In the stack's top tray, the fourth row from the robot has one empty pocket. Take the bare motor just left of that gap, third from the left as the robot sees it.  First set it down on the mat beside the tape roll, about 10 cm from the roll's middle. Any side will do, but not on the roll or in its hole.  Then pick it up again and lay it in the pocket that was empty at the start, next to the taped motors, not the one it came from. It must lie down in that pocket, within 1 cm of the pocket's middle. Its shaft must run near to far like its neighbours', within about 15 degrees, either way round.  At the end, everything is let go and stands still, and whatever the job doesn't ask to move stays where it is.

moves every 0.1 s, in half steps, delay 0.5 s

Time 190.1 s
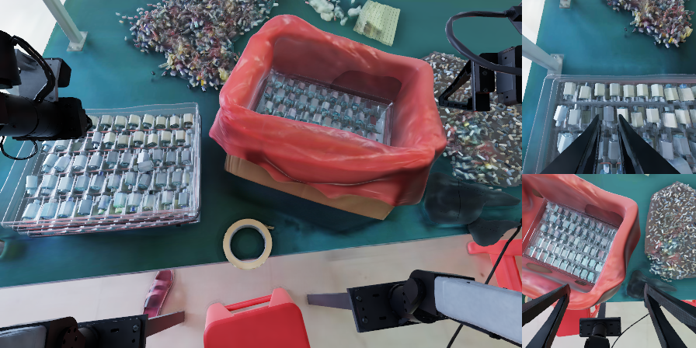C563 R585568315495588547599500510098 L415606324492582557599501512026

hold
hold
hold
hold
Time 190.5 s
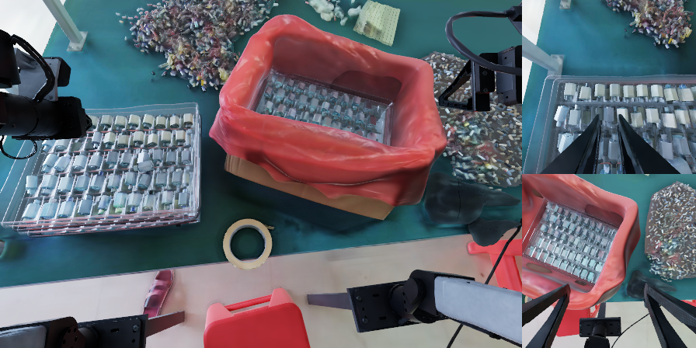C563 R585568315495588547599500510098 L415606324492582557599501512026

hold
hold
hold
hold
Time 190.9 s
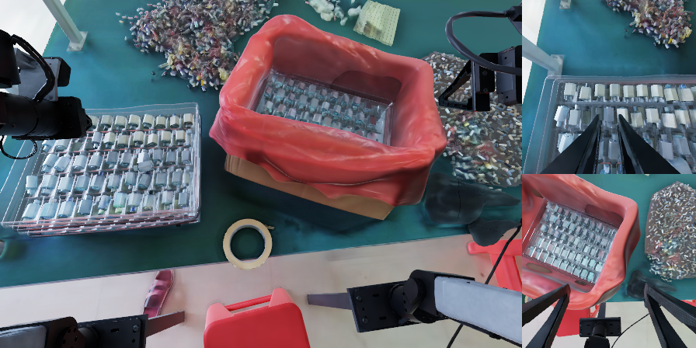C563 R585568315495588547599500510098 L415606324492582557599501512026

hold
